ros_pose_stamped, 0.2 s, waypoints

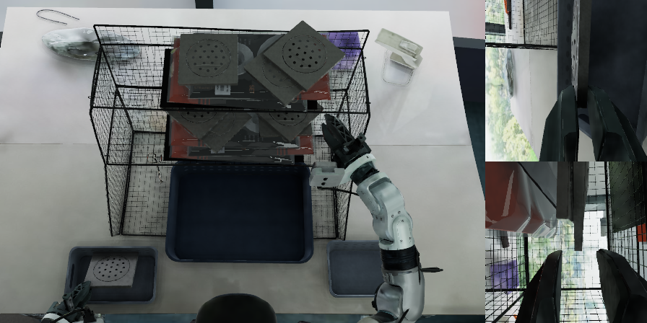R 436 -163 300, 87 49 -5, 8 -4 100, 29. L 173 317 78, 79 -34 -51, -54 -1 -84, 9. Camera -1 4 1147, 39 -1 -92, -1 -100 1
right_pose: {position: {x: 0.4356, y: -0.1627, z: 0.3003}, orientation: {x: 0.390, y: 0.610, z: 0.607, w: 0.327}}
right_gripper: {position: 0.0285}
left_pose: {position: {x: 0.1730, y: 0.3169, z: 0.0776}, orientation: {x: -0.556, y: 0.667, z: -0.441, w: 0.227}}
left_gripper: {position: 0.0087}

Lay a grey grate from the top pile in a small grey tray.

right_pose: {position: {x: 0.4356, y: -0.1627, z: 0.3002}, orientation: {x: 0.390, y: 0.610, z: 0.607, w: 0.327}}
right_gripper: {position: 0.0279}
left_pose: {position: {x: 0.1664, y: 0.3148, z: 0.0673}, orientation: {x: -0.572, y: 0.678, z: -0.418, w: 0.196}}
left_gripper: {position: 0.0257}
